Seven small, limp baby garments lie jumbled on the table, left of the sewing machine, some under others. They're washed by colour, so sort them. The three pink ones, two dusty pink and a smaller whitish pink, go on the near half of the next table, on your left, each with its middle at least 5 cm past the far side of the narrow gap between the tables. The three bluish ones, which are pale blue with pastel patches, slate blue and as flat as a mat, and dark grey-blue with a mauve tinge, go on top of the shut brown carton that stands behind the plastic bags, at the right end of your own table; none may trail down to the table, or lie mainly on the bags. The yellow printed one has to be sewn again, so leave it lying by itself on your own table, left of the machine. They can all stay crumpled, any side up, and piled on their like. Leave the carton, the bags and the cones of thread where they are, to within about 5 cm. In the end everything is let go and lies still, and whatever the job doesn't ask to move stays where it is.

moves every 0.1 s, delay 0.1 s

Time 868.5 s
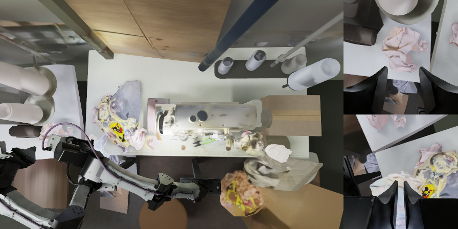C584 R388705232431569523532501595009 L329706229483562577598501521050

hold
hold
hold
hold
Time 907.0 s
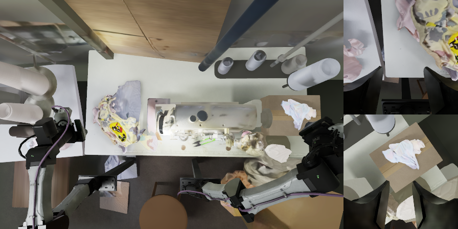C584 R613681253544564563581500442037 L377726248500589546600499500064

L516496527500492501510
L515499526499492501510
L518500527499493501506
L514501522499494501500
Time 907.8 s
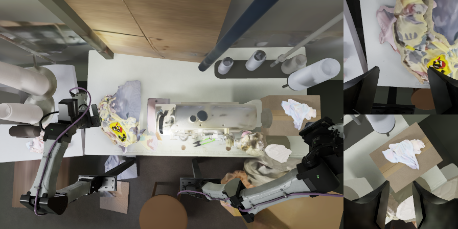C584 R613681253544564563581500442037 L388734261497593536600500508078

L506496512500496501500
L504495511500496501500
L502493507
L501493506
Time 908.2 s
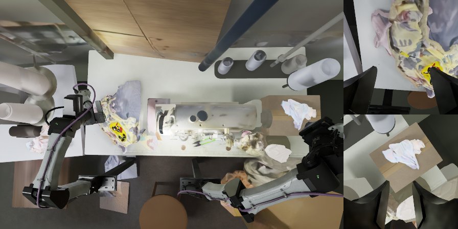C584 R613681253544564563581500442037 L391736264497594534599500510084

L501493506500498501500
L503494507
L503495507499498501500
L501494504
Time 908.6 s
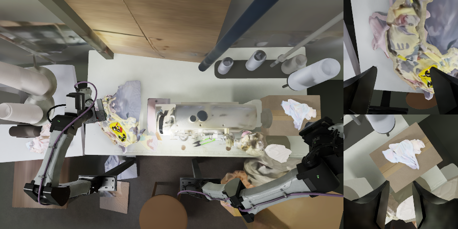C584 R613681253544564563581500442037 L392737265496594533599500511084

L499492502
L497491500
L497490500
L497490500
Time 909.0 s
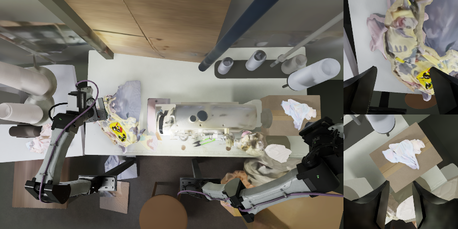C584 R613681253544564563581500442037 L393738266496594533599500512084

L497490500
L497492499
L498496497
L498499497
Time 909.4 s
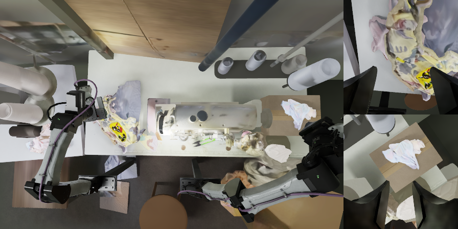C584 R613681253544564563581500442037 L392736267496594534599500512084

L499499498
hold
hold
L500498501
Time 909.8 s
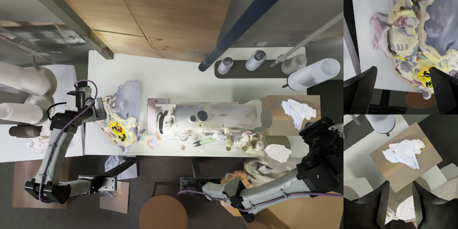C584 R613681253544564563581500442037 L392736266495594532599501513084

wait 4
L500513506498496499500
L500527512495493499500
L500527512495493499500
L500533512494493499500
L499530512496494499500
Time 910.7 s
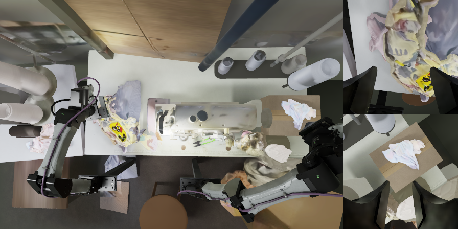C584 R613681253544564563581500442037 L393741267494596526599501517084

L499526514498494499500
L499524514500495499500
L498521513501496499500
L497515512503498499500
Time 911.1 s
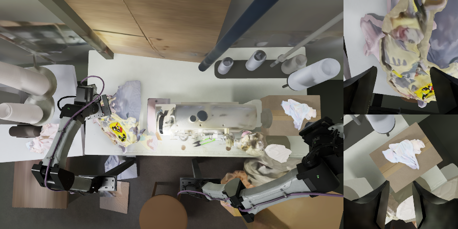C584 R613681253544564563581500442037 L393748269493597521598502521084

L496517509
L496519507
L495522504499498499500
L495521502
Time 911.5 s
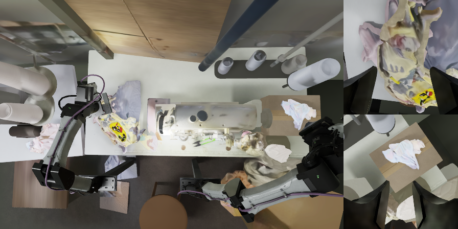C584 R613681253544564563581500442037 L393749271494597525598501521084

L495522501
L496521500
L496522500
L496523499
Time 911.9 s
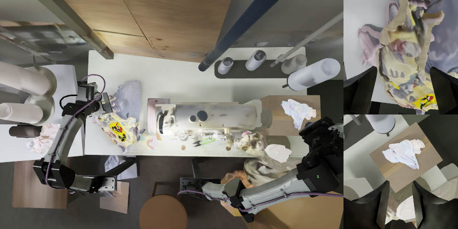C584 R613681253544564563581500442037 L393752272494597524598501522084

L496521500498499499494
L496518500498499499494
L496515499498499499487
L496514499498499499487
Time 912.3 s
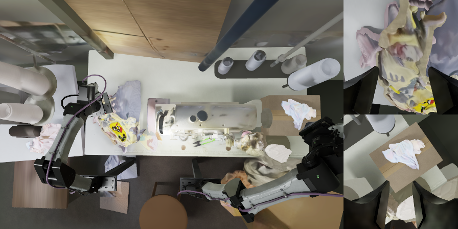C584 R613681253544564563581500442037 L393754272493597524598501522077

L497514499498499499487
L497514499498499499487
L497513498498499499487
L499508498499500499487
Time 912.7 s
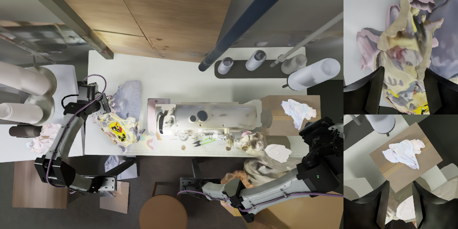C584 R613681253544564563581500442037 L392756272493597523597502523057

L501503499500500499487
L501500501501500499487
L500500500500500500487
L500499500500500500487
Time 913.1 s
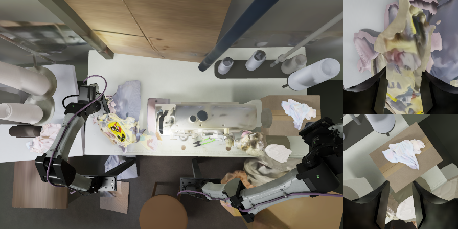C584 R613681253544564563581500442037 L392757272494597522597501523045

L500499500500500500494
L500499500500500500494
L500499500500500500494
L500499500500500500504
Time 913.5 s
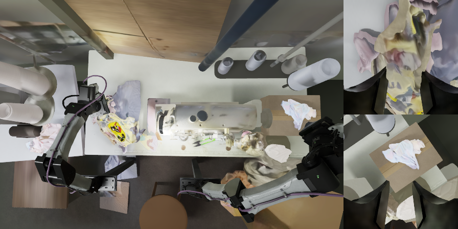C584 R613681253544564563581500442037 L392757272494597522597501523045

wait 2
L500492500
L500485500501500500500
L500479500
L500472501503500500500
L500473501
L500476500
L500478500
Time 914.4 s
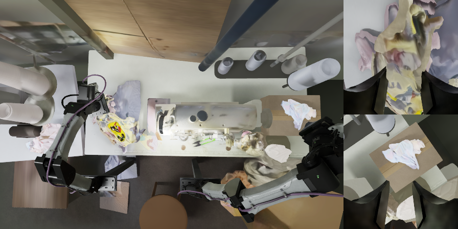C584 R613681253544564563581500442037 L392756272494597522597501523045

L500478500
L500478500
L500479500
L500481500
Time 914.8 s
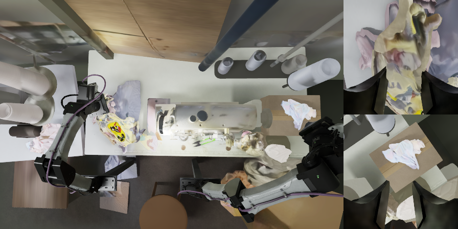C584 R613681253544564563581500442037 L392754272494597522597501523045

L500488501
L500496500
hold
L500503499
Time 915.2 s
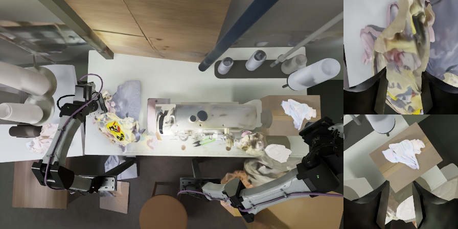C584 R613681253544564563581500442037 L392750272494597525597500523045

L500503500
L500503500
L500503500
L500503500
L500503500
L500503500
L500503500
L500503500
R487494495500496500500 L500493500500501501500
R474488490500493500500 L501483500
R471487488500493500500 L501481500501502501500
R460476485502490499500 L501478500502502501500
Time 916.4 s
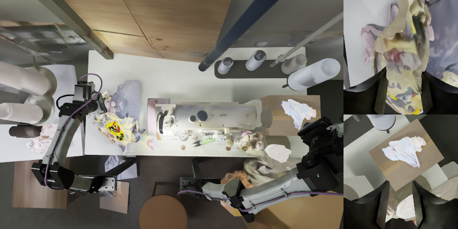C584 R612683252542566562582501443037 L392748273494597525597500523045

R453467484504487498500 L501477498501503501500
R447465483504485498500 L501472498502503501500
R455472485503487499500 L501473499503503501500
R453478486502487500500 L500470498504504501500
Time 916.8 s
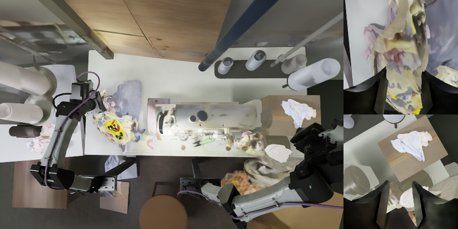C584 R602676247538565566587500450037 L392743274494596526597500523045

R451483488501487501500 L499464498504505502500
R445482487502486501500 L499457500506506502500
R451482490502487500500 L499461500506506502500
R448482492503487500500 L497460498507506502500
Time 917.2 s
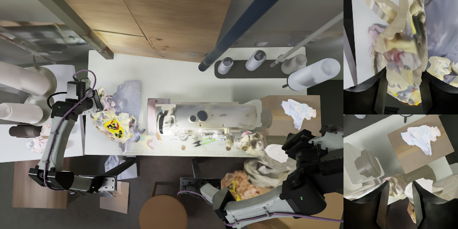C584 R592673243532566568590500457037 L392735275494596529598500520045

R445484497503486500500 L495458498507507502500
R439487499502485501500 L494453501509508502500
R448487499502487501500 L494459501508507502500
R448488499502488500500 L490459500509506502500
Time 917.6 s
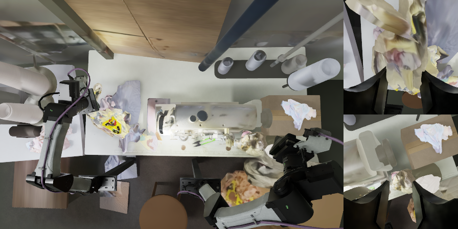C584 R580669242526565571594500466037 L392725276495594535599500515045

R447491499502488501500 L486459499508505502500
R441492501502487501500 L483455501509505502500
R451491498502490501500 L486460501509505501500
R453491497502491500500 L484462499509505501500
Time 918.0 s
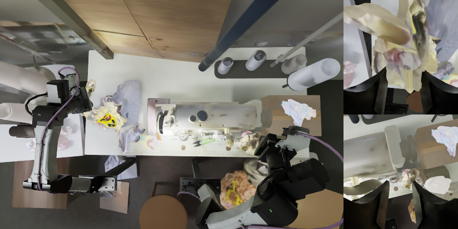C584 R566668243517565574597500477037 L387715277495591541599501512045

R453493497502492501500 L482464498509504501500
R447495498501491502500 L478460500510504501500
R458494496501494501500 L483464500510504500500
R459493494501495500500 L486466500509504499500
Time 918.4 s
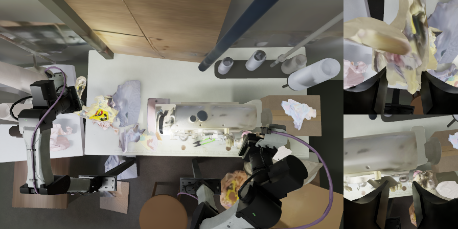C584 R552667244508564576599500489037 L380706278492588547599503511045

R458495494501496501500 L488469499509504499500
R452495495500494501500 L487468501509504499500
R463494494501496501500 L490474500508504499500
R465494493501497500500 L497480500506504499500
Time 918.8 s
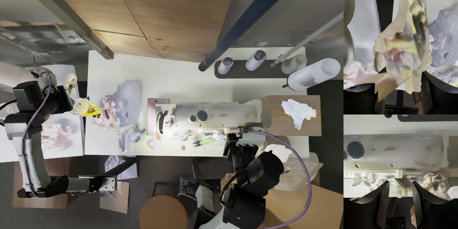C584 R538666245501565576600500499037 L374699278492585552599503512045

R462495492501496500500 L503487499504505499500
R454495492501494500500 L505489499504504499500
R466494491502496501500 L505490500504504499500
R469494490502497501500 L504490501504503498500
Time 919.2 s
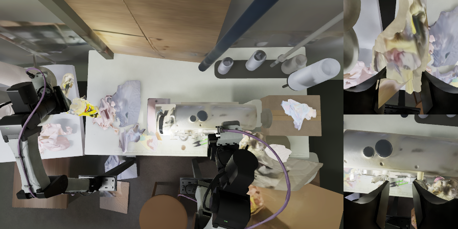C584 R524665245493565576600500509037 L373698277492585553599503511045

R467495490502496500500 L504490501504503498500
R458495490502492500500 L504490501504503499500
R467494490502494501500 L502491501504502499500
R471493490502496501500 L501492501504501500500
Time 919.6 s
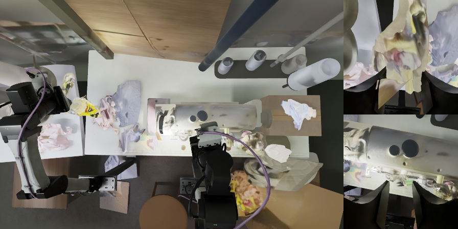C584 R512665243485566574598500520037 L374697277494584554600502509045

R469493489503494500500 L501494502
R460493487503491500500 L500498503
R471493489503494501500 L500501504
R473493490503495501500 L500502505
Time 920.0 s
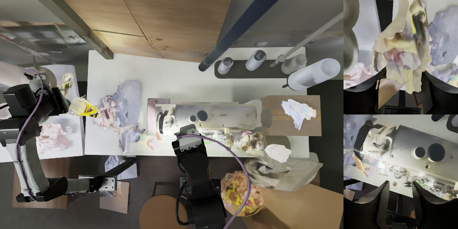C584 R499666241476566571595500531037 L374695277495583556600501508045

R471493491503494501500 L500502504
R462493490503491501500 L500502503
R470493494503493502500 L500503502
R470494498503495502500 L500504501
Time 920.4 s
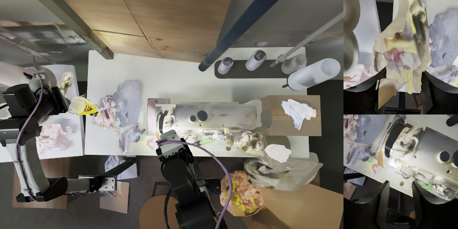C584 R488666237468567568590500543037 L374694278495582557600501508045

R467494499503494502500 L500504500
R458495499504492502500 L500504500
R468493502504494503500 L500502499
R469495505505496503500
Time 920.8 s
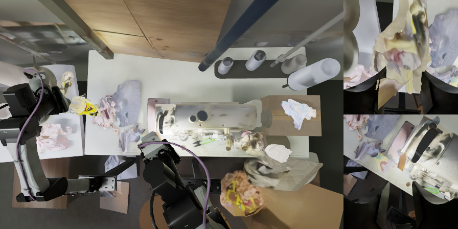C584 R476668234462569562585499552037 L374695278495582557600501508045

R467499506504497503500
R459504506503495503500
R467506507502497502500
R469511510501499502500
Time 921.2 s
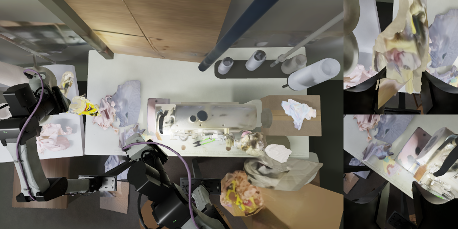C584 R466670234458569559581499559037 L374695278495582557600501508045

R468513511501500502500
R463517512501499502500
R468513511
R469515513501501502500
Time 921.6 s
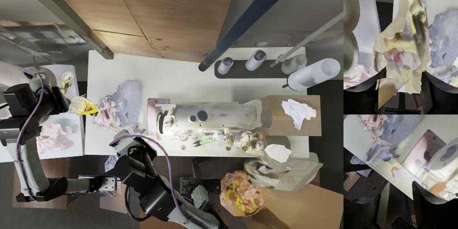C584 R456677235457571556579499561037 L374695278495582557600501508045

R468515513502501502500
R464519514501501502500
R469516512
R472518515501503501500
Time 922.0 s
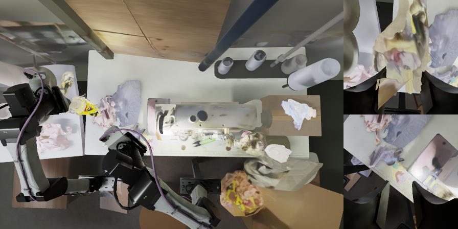C584 R447684237458573554578499563037 L374695278495582557600501508045

R474520517501504502500
R472525519501505501500
R476522516500505501500
R479523519501507502506
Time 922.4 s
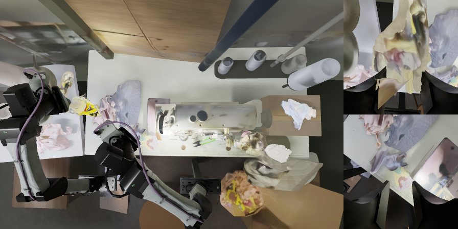C584 R439693241460575553579499561037 L374695278495582557600501508045

R483525522501510502506
R484529525501512502500
R486524522501511502500
R490526525501513502506
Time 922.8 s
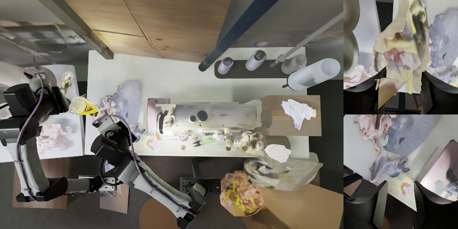C584 R434702246465576554583499555042 L374695278495582557600501508045

R494526527502515502506
R494530531502517502500
R497527527502515501500
R498528529502516501506
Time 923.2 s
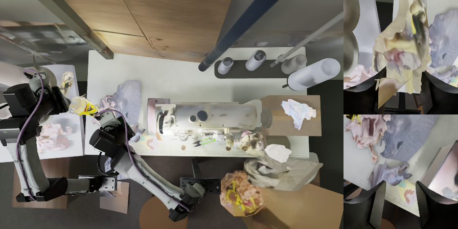C584 R431712251471577557589499546048 L374695278495582557600501508045

R500528531502517502506
R499532534502519502500
R500528529501516501500
R500528528501516501500
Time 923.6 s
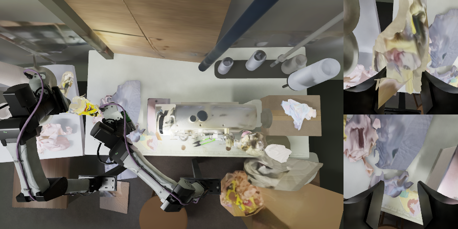C584 R429722259480578560594499534054 L374695278495582557600501508045

R500524528502516501500
R499513525504513502500
R499507523504511502505
R499501521505510503505
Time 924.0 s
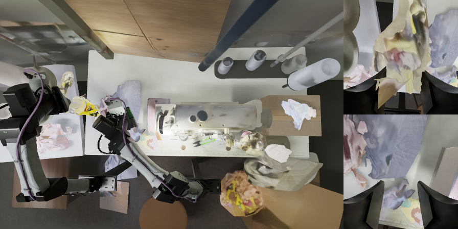C584 R429733263488580559597497523054 L374695278495582557600501508045

R498500522505510503500
R499504522504510502500
R500507521503510502500
R500506519503509501500
